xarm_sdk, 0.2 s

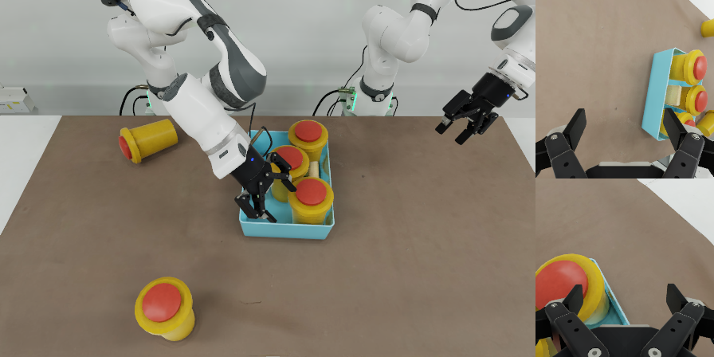R 665 24 201, 31 63 -71, 85 -52 -9, 88. L 494 427 246, 32 -50 -81, 12 -82 56, 88. Camera 1077 -23 868, -59 1 -81, 0 100 1
right.set_servo_cartesian([665.4, 23.7, 200.8, -172.9, -44.3, 53.4])
right.set_gripper_position(850)
left.set_servo_cartesian([494.4, 426.5, 245.6, 145.4, -11.6, 16.4])
left.set_gripper_position(850)

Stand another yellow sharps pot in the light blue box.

right.set_servo_cartesian([704.7, -23.1, 210.2, -171.4, -36.9, 38.8])
